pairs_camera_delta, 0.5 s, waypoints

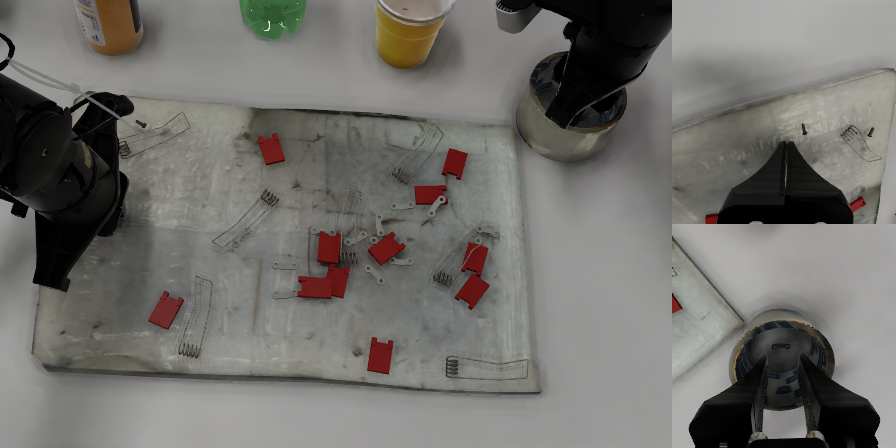R 211 -111 814, -7 36 93, 63 -71 32, 27. L -184 -8 754, 5 21 98, 24 -95 19, 0. Camera 710, 7 -44 -89

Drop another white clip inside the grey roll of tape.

R: position x=-65 y=+19 z=-58 rotation rx=-1.3 ry=-11.1 rz=-22.3 grip=-13 | L: position x=-6 y=+10 z=+6 rotation rx=-1.5 ry=-0.7 rz=-0.2
